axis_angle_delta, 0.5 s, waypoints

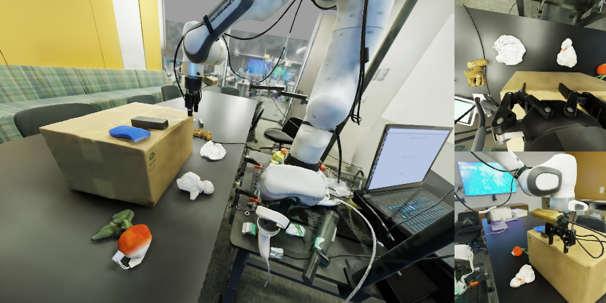R 525 -82 296, -2 0 -100, -17 99 1, 85. Camera 194 565 512, 17 -86 -49, -95 -27 15

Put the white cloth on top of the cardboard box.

position: -2.9 -16.7 -14.0; rotation: -0.03 -0.06 -1.00 15.3; gripper: 8.5
